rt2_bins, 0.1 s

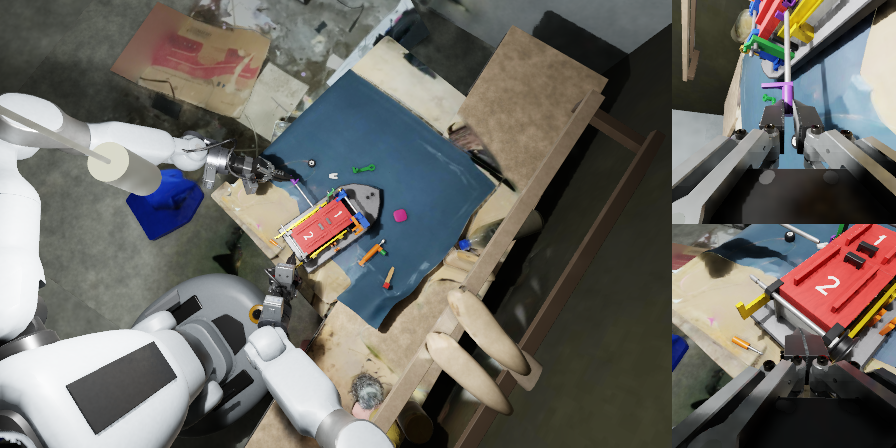R 393 69 65, 56 54 -63, 70 -71 0, 0. L 515 264 62, 65 -66 -38, -51 0 -86, 10. Camera 463 -40 1087, 8 11 -99, 81 -59 0

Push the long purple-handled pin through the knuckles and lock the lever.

0 128 128 128 128 128 128 255 128 126 128 128 121 127 255
